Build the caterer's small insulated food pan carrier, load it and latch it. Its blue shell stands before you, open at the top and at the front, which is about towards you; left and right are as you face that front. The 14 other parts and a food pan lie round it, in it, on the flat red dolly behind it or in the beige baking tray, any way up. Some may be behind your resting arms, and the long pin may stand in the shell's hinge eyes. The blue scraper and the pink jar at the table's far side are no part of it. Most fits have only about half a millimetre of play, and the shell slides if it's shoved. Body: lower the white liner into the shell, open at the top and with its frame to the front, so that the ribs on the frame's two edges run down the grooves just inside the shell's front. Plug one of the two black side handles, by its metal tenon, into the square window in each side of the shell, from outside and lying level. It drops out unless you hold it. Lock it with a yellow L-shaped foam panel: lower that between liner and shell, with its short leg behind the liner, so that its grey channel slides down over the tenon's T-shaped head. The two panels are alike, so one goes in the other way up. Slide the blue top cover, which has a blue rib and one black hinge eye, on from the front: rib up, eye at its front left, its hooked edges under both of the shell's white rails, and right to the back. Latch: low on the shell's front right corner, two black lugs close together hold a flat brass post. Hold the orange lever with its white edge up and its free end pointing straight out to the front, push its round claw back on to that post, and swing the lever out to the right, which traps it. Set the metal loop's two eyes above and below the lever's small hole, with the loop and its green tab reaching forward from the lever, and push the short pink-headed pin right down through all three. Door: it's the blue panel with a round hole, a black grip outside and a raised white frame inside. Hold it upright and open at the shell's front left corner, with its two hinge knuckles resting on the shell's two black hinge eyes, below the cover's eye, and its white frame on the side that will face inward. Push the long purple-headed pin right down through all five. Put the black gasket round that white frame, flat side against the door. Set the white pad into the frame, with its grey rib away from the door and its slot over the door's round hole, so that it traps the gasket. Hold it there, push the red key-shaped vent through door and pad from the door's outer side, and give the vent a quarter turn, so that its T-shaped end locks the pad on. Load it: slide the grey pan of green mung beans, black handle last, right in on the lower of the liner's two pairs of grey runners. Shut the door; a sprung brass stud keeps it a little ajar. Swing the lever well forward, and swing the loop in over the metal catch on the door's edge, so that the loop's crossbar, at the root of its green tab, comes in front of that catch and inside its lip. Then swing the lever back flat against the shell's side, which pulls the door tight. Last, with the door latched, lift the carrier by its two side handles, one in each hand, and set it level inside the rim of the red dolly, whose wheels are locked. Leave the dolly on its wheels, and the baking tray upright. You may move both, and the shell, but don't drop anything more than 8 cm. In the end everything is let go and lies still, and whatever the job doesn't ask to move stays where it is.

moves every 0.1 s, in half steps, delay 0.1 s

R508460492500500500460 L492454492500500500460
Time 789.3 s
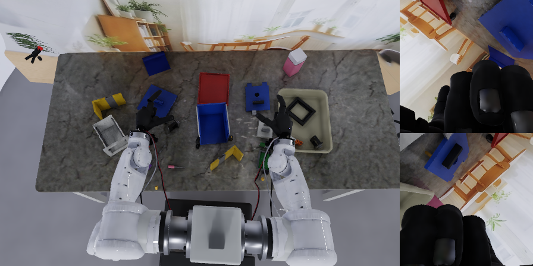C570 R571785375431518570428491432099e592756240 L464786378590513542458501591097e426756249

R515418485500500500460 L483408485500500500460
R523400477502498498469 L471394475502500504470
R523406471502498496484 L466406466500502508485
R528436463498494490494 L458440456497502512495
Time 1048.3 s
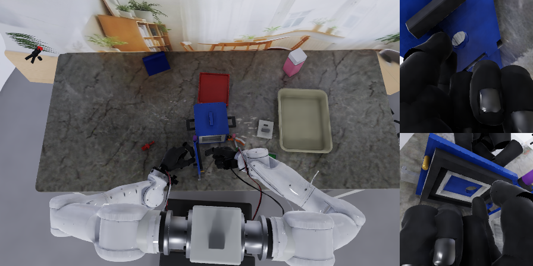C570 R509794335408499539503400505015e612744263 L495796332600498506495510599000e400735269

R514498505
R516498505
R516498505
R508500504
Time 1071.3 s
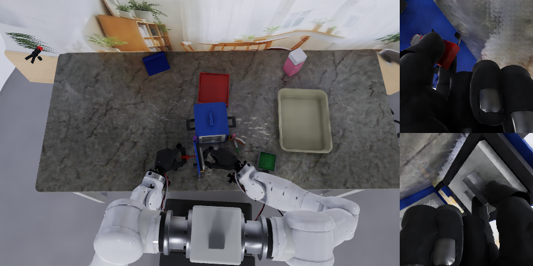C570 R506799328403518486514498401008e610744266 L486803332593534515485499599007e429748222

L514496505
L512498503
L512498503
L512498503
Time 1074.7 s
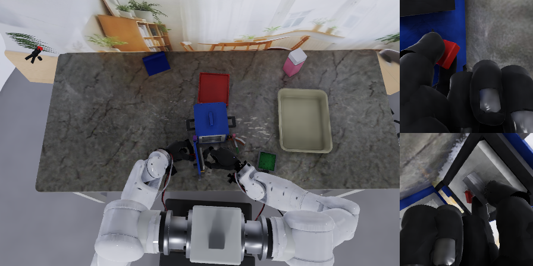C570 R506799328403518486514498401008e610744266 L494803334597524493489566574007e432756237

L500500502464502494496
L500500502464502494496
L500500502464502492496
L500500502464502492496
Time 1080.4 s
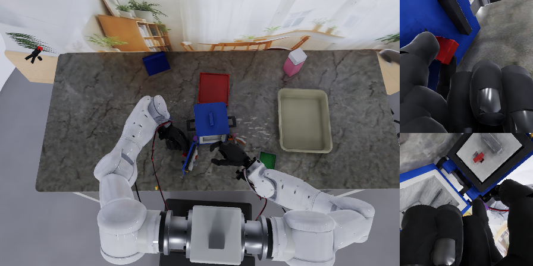C570 R514790331401514490510496401032e617738264 L487803340577495436502600494015e433740303

R510496506487518521500 L486478551
R510496506487516521500 L496482532
R510494506487516521500 L503490514e501480518
R510496508487516521500 L502496502e492484510
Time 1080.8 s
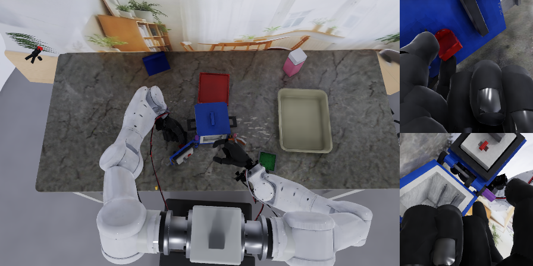C570 R517789333400499502498488401037e616740262 L484801347577495436502600495016e438735309

R510496506485516521500 L496498502
R510494508487518521500 L498496502
R508490506487516521500 L502496502
R506490506487516521500 L504498500
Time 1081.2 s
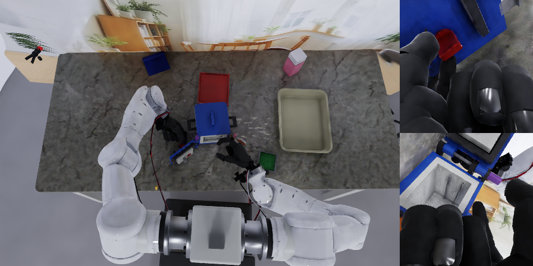C570 R520788336402485516488477403037e615741259 L484801347577496436501600495016e437734310

R508490508487516521500 L502498500
R508490506487516523500
R508490506487516523500 Le492488506
R506492506487516521500 Le490486508
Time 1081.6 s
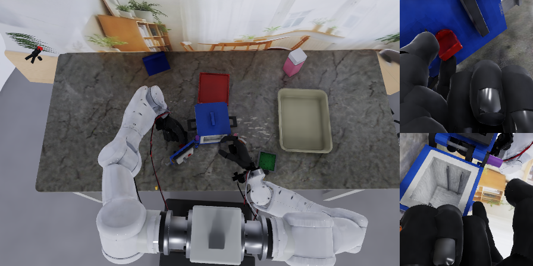C570 R523786338408473530480465408037e614743257 L485800347577495436502600494016e437733310

R506490506489516519500 L494502500
R506490504489514519500
R506492504489514519500
R508494504489514521500
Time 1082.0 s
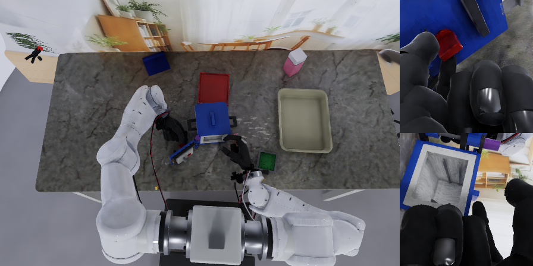C570 R526785340417465543475455415037e612745255 L484800348577496436501600495016e436732311

R508492502487514521500
R508494500487516521500
R508492498487516521500e489510477
R508494498485516523500 Le494486508
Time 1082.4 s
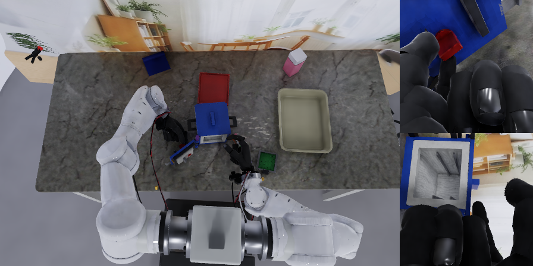C570 R529784341428459556473443422037e611746252 L484800347577495436501600494016e436732311

R510496498485516523500 Le494486508
R510494496485516523500 L494504498
R510494494483516523500
R510494494483516525500
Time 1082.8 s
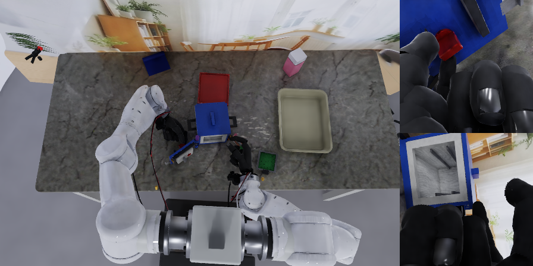C570 R532784341442456569474431433037e609747249 L484800348577496436501600495016e435730312

R510494494485516525500
R510496494485516523500
R508496492485516523500
R508496492485516523500 Le496486508
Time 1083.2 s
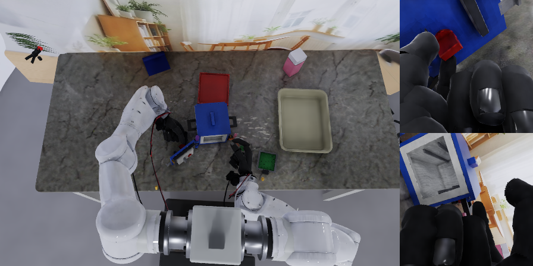C570 R534784340458457580479419445037e608748246 L484801347577495436501600494016e435730312

R510496492485514523500 Le496486508
R510494494485514523500 L494502500
R512494493485516521500
R510494494485516523500
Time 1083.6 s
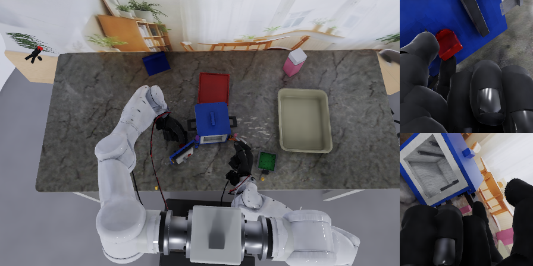C570 R537784339474461589486411457037e607748243 L484800348577496436501600495016e434729313

R510496494485516523500
R512496493485514523500
R510496494487514523500
R512494495487514521500e491504478
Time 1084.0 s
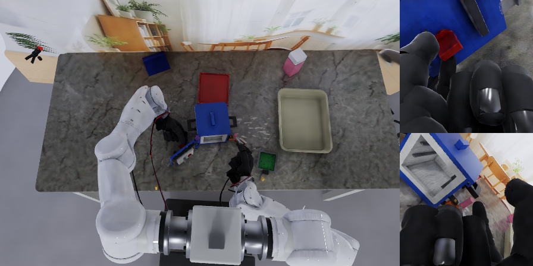C570 R540784338490469595497405469037e606748241 L484800347577495436501600494016e434728313

R512496493485514523500e489504479
R514496493487516523500 Le498488508
R514494493487516523500 Le498488508
R512496493487514523500 L494502500
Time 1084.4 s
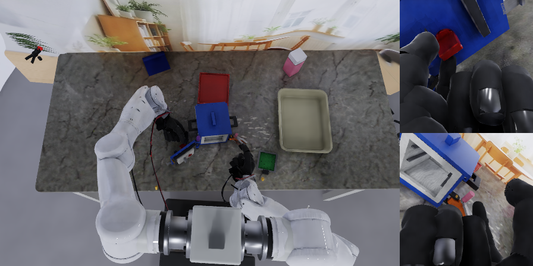C570 R543784337504479598509403479037e605749238 L485800347577495436502600494016e434728314

R512494495487514523500
R514496495487514523500
R514494495489514523500
R514494495489514523500
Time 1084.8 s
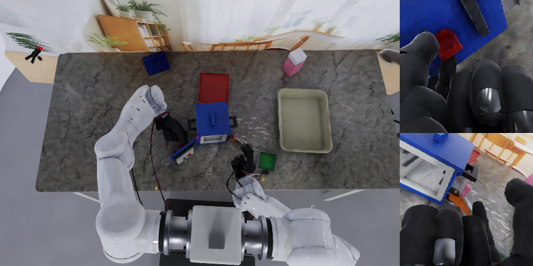C570 R545784336517491598523404487037e605748237 L484800347577495436501600495016e434727314

R514494495489514523500
R514494495489514523500
R514496495487514523500
R516494495487514525500
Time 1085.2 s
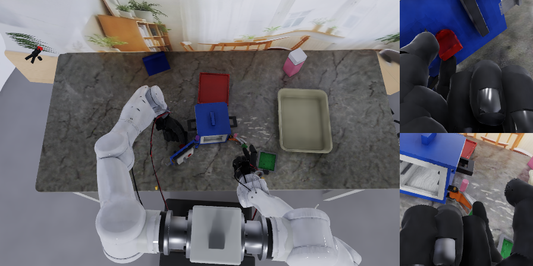C570 R548784335527504596538408493037e605748234 L484800347577495436501600494016e434727314

R518494495487516527500 Le500488508
R520496495487518527500 Le500488508
R520498493485518529500 L494504500
R520498493485518529500
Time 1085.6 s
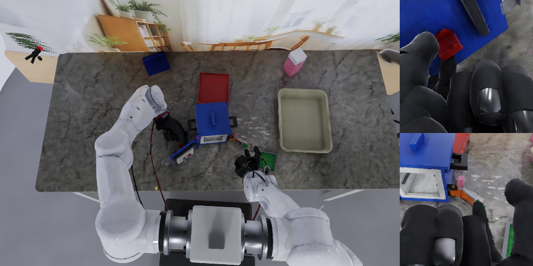C570 R551784333535521592555417498037e605747231 L484800348577496436501600495016e434726315

R522498493489518527500e480500469
R520502491491516522500e478500465
R517508487489514523500
R515508487491512520500
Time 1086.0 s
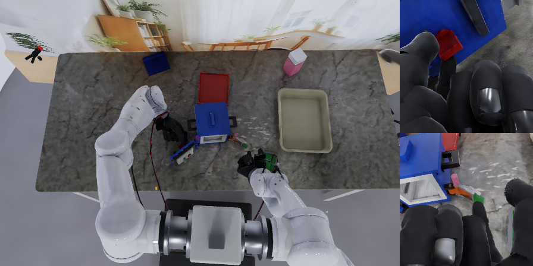C570 R554785332539536585570428498037e602747226 L484801347577495436501600494016e434726315

R515508487495512516500
R513514483495512516500
R513520479495512518500
R517526473495514520500
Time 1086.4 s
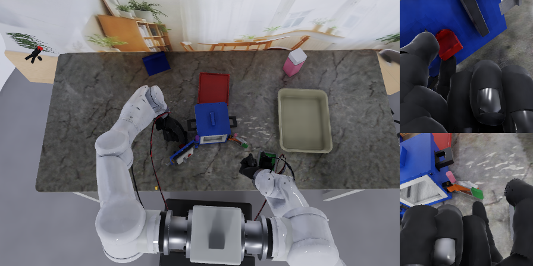C570 R557787329540545580579439495037e599746220 L484800347577495436501600494016e434725315

R521532469493516522500
R520536467491518524500 Le500490506
R522534467491518524500 Le500488506
R522534467493518524500 L494502500
